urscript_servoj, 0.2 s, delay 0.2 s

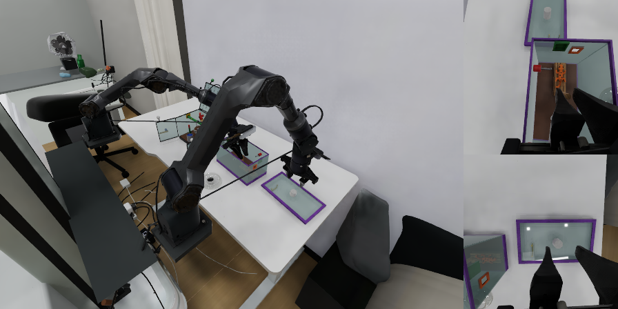R joints -15 127 -72 16 26 -22, 420 -378 93, 23 6 -97, -7 -99 -8, 47. L joints -38 154 -120 -33 43 71, 390 -134 87, 2 -52 -85, -100 0 -2, 25. Camera -149 -625 653, 55 57 -61, 72 -69 0
servoj([-0.2584, 2.2245, -1.2485, 0.2776, 0.4589, -0.3827]) # right
rq_move(134) # right
servoj([-0.6646, 2.6837, -2.0948, -0.5683, 0.7551, 1.2440]) # left
rq_move(192) # left

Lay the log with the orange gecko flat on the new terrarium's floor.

rq_move(131) # right
servoj([-0.6642, 2.6958, -2.0949, -0.5690, 0.7539, 1.2450]) # left
rq_move(193) # left
